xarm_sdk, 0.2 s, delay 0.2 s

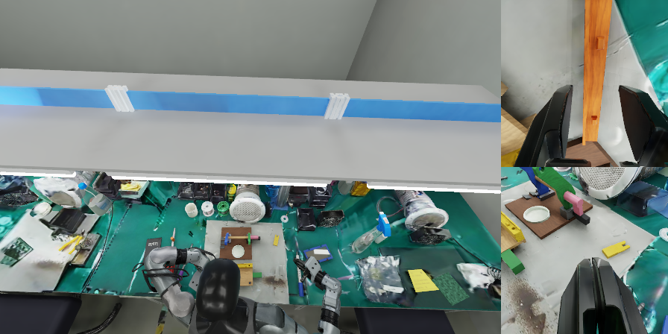R 221 -266 155, 59 71 -38, 77 -64 0, 0. L 172 125 30, 1 1 -100, 45 89 1, 35. Camera -48 -66 1090, 64 3 -76, 7 -100 2
right.set_servo_cartesian([221.5, -266.3, 155.1, -179.8, -68.0, 50.0])
right.set_gripper_position(0)
left.set_servo_cartesian([171.6, 124.8, 30.1, 179.4, 0.5, 153.3])
left.set_gripper_position(367)

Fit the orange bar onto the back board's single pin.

right.set_servo_cartesian([221.5, -267.3, 154.8, -179.7, -67.9, 49.6])
left.set_servo_cartesian([169.8, 125.6, 21.5, 179.7, 0.3, 153.2])
left.set_gripper_position(379)
